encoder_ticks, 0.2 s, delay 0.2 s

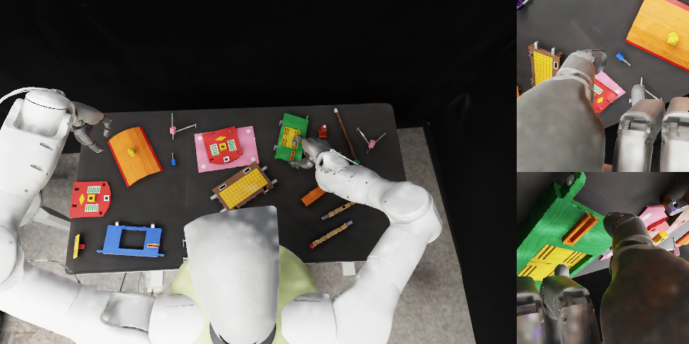R joints 91 -39 -43 79 -56 -25 -7, 537 -182 44, 16 44 -89, -96 26 -4, 58, tips -47 -59 203, -45 -127 202, -20 -74 103, 1 -77 96, 20 -84 87. L joints 144 -57 -56 77 -89 45 24, 477 389 320, -28 4 -96, 96 1 -28, 41, tips -47 69 201, -46 120 201, -20 74 102, 0 76 96, 18 82 86. Camera 58 -20 1217, 33 -2 -94, -3 -100 1
3082,1601,1556,2943,1415,1768,1965,58,-47,-59,203,-45,-127,202,-20,-74,103,1,-77,96,20,-84,87,3687,1401,1412,2923,1031,2564,2326,41,-47,69,201,-46,120,201,-20,74,102,0,76,96,18,82,86

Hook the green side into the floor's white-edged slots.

3076,1612,1556,2933,1414,1764,1959,58,-47,-59,203,-45,-127,202,-20,-74,103,1,-77,96,20,-84,87,3687,1401,1412,2923,1031,2564,2326,40,-47,69,201,-46,120,202,-20,74,102,0,76,96,18,82,86
